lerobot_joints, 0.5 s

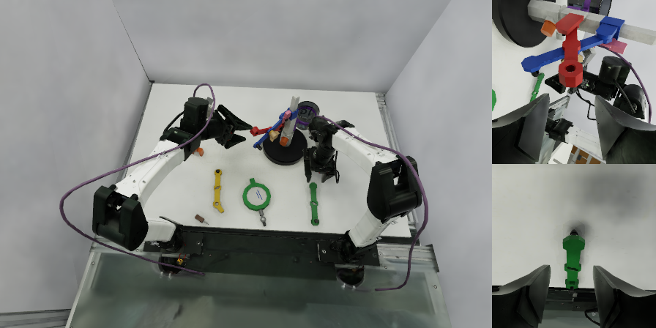R joints 22 99 71 -62 0 18, 252 -195 77, 1 0 -100, 5 -100 0, 49. L joints -20 76 60 -16 27 -73, 322 76 249, 55 -68 -48, 28 -38 88, 51. Camera -159 42 930, 47 3 -88, 6 -100 0
{"right_j1.pos": 21.9, "right_j2.pos": 99.4, "right_j3.pos": 71.4, "right_j4.pos": -61.8, "right_j5.pos": 0.1, "right_j6.pos": 18.3, "right_grip.pos": 52, "left_j1.pos": -20.5, "left_j2.pos": 76.3, "left_j3.pos": 60.1, "left_j4.pos": -16.3, "left_j5.pos": 27.4, "left_j6.pos": -72.6, "left_grip.pos": 53}

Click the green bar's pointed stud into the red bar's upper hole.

{"right_j1.pos": 21.9, "right_j2.pos": 101.2, "right_j3.pos": 65.4, "right_j4.pos": -54.5, "right_j5.pos": -0.2, "right_j6.pos": 19.3, "right_grip.pos": 53, "left_j1.pos": -20.5, "left_j2.pos": 76.4, "left_j3.pos": 60.0, "left_j4.pos": -16.7, "left_j5.pos": 27.0, "left_j6.pos": -72.5, "left_grip.pos": 54}
